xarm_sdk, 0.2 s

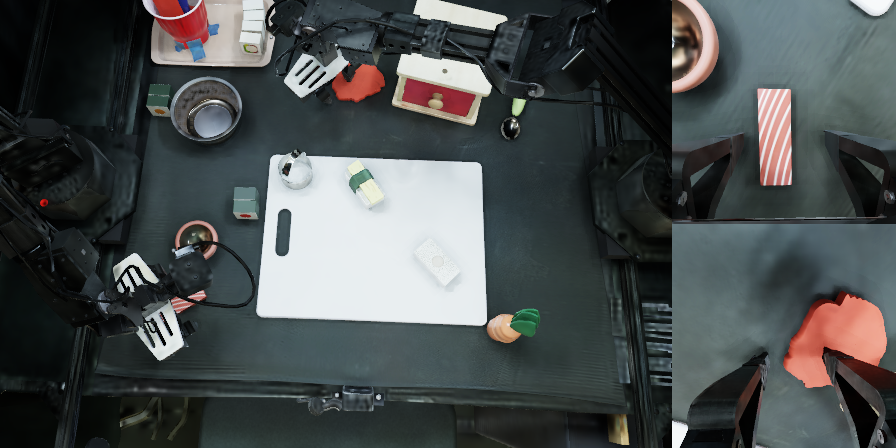R 201 49 16, 11 -11 -99, 70 -70 15, 42. L -191 280 15, 15 -22 -96, -84 -55 0, 62. Camera -289 27 845, 28 2 -96, 4 -100 -1
right.set_servo_cartesian([201.0, 48.7, 16.5, 171.2, -0.3, 44.9])
right.set_gripper_position(576)
left.set_servo_cartesian([-191.3, 279.8, 14.7, -179.9, -15.5, -56.9])
left.set_gripper_position(850)

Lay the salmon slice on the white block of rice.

right.set_servo_cartesian([200.1, 46.6, 10.8, 170.6, 0.7, 45.0])
right.set_gripper_position(569)
left.set_servo_cartesian([-185.9, 282.4, 12.7, -179.4, -15.4, -55.7])
